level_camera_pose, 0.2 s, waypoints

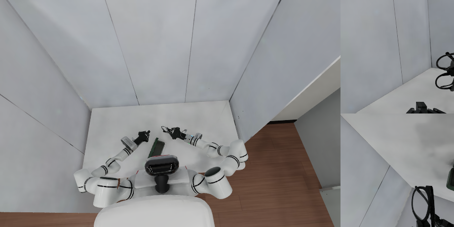R -17 1172 508, -84 21 50, -37 44 -82, 5. L -166 1197 506, 63 20 75, 75 13 -65, 0. Camera 1363, -1 88 48, 100 1 0
R496793377416521550463544418005 L459799377563520575575513435000

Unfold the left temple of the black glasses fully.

R491789386424508564439523424000 L469798379558515580580505441000
